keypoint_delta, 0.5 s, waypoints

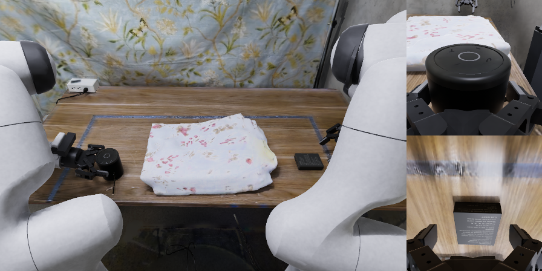R 474 704 662, -51 86 2, 1 3 -100, 85. L -334 707 600, 97 26 -1, 0 -3 -100, 85. Camera 766, 0 68 73, 100 -1 0

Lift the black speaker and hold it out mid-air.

R506470495502506488500498497 L504502502500504505500498496
